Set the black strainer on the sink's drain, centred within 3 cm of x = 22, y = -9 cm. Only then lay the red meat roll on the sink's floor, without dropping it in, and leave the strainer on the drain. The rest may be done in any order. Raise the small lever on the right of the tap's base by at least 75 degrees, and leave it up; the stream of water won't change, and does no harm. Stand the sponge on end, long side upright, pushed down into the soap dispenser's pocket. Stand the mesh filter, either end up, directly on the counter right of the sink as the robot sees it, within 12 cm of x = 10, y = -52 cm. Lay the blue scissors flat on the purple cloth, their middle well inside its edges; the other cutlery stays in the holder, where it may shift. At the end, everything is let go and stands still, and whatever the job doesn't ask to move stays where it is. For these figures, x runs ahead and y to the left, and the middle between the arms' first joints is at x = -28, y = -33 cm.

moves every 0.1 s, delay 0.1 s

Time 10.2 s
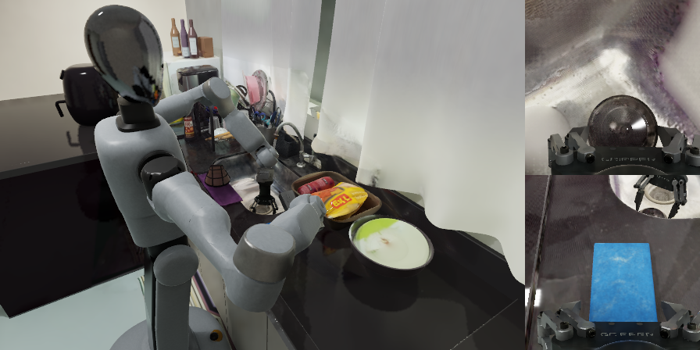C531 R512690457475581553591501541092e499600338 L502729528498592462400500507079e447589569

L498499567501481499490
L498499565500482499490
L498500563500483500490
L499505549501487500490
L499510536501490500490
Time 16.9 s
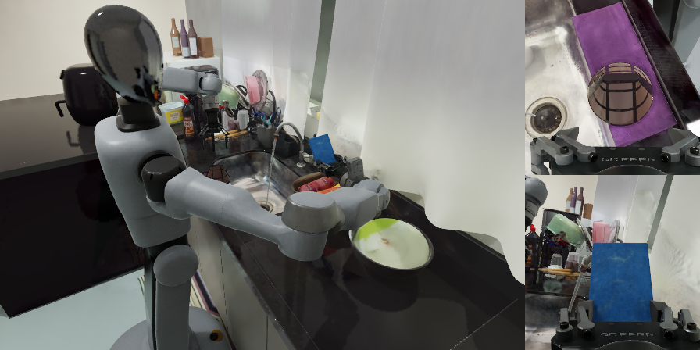C531 R558630502476507597595482525062e521600364 L447663575506591460401500485101e360572578

L504518463500498500500e504482495
L505524453e508480495
L499527462
L498528475
L500521486
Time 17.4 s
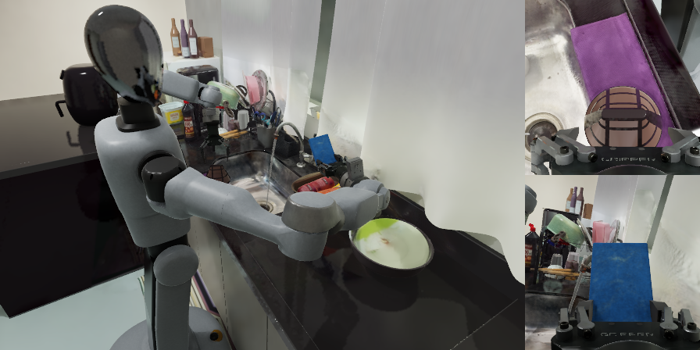C531 R558630502476507597595482525062e521600364 L449674560508591460401501483101e362568578

L501515490
L501507495e505498501
L500502497e503496500
hold
hold
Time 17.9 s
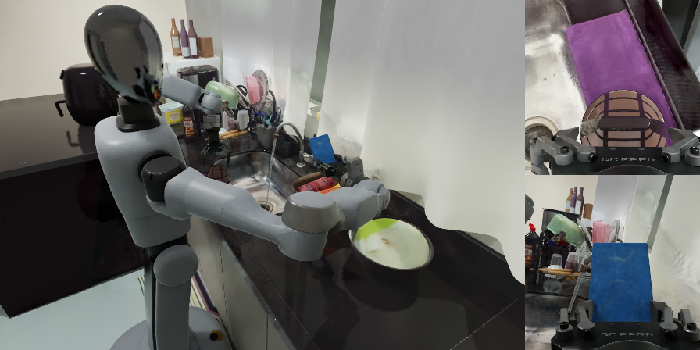C531 R558630502476507597595482525062e521600364 L450679557508591460401501483101e364569579

hold
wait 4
L500500500500499500466
L500500500500499500466
L500500501500500500474
L500500501500500500488
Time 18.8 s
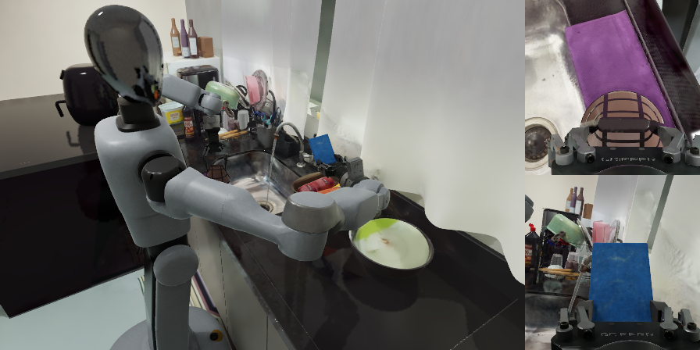C531 R558630502476507597595482525063e521600364 L449679556508591460401501483079e364568579

L500500501500500500488
L500500501500500500488
L500490500
L501479499
L508473491
L513473482501499500490
L523483465500498500490
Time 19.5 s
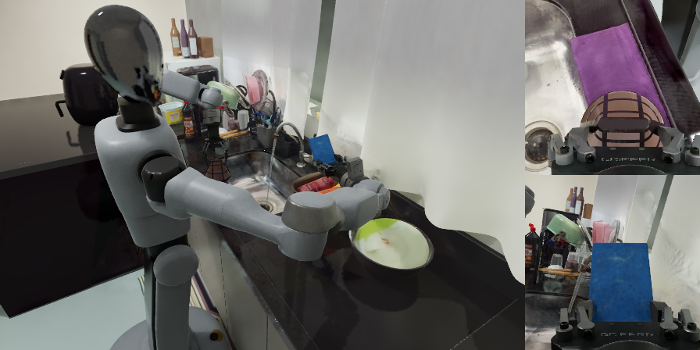C531 R558630502476507597595482525063e521600364 L451671554508591460402501482079e365565577

L530495453500497500490
L532501445500497501490
L533501443500498501490
L534502443500498500490
L534503443500498500490
